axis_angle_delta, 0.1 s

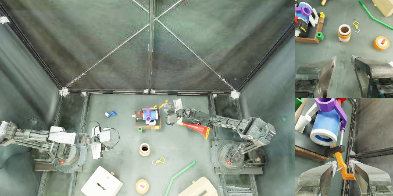R 265 -94 140, 43 75 -51, 65 14 75, 27. L 15 189 228, 9 -64 -76, -99 -16 2, 25. Camera -229 12 1245, 45 0 -89, 2 -100 1

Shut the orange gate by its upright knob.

right position: 0.5 0.6 0.5; rotation: -0.70 0.44 -0.56 10.9; gripper: 2.7
left rotation: 0.98 0.19 0.07 0.1; gripper: 2.5
